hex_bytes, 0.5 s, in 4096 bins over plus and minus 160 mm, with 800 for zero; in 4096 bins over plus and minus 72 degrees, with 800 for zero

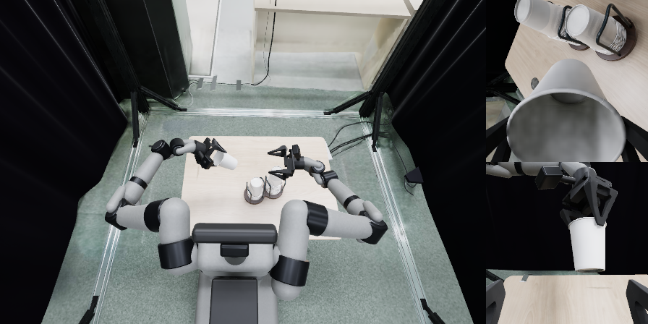R 129 946 550, -100 -1 0, 0 0 100, 89. L -87 981 592, 75 66 0, -57 66 -49, 75. Camera 1262, 1 86 50, 100 -2 0

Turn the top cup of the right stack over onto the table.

7FA8047FC800800800000417C2198A4826057F7319
